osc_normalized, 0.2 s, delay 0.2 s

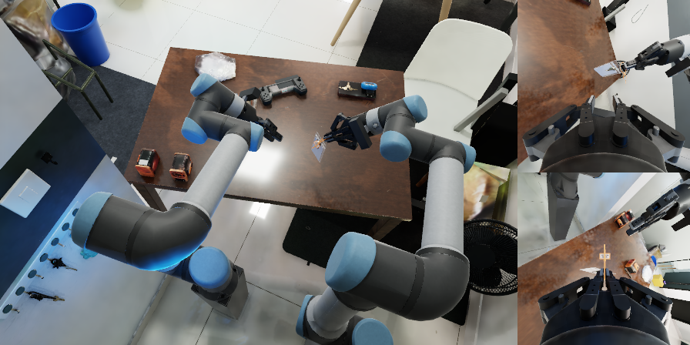R 519 65 247, -13 67 -73, 41 71 57, 4. L 443 232 254, 12 -75 -64, -18 -66 73, 37. Camera -133 31 1195, 41 18 -89, 40 -91 0

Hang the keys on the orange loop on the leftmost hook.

[0.000, 0.000, 0.000, 0.000, 0.000, 0.000, 1.00, 0.015, -0.084, -0.030, 0.000, 0.000, 0.000, 0.29]
